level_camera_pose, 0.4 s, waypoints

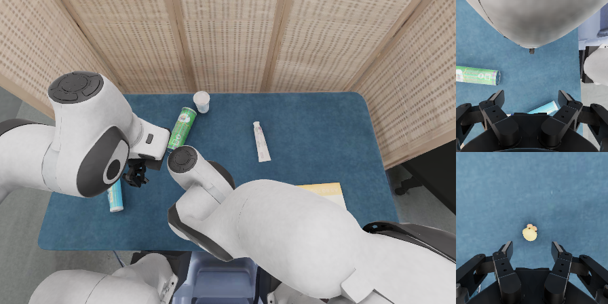R -103 782 151, 0 100 -1, -15 -1 -99, 61. L -218 568 175, -3 100 -4, -18 -4 -98, 85. Camera 877, 0 94 35, 100 0 0
R474695288500600499485499401061 L445642294497600496482496402085

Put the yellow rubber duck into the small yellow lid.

R474698288500600499485500401061
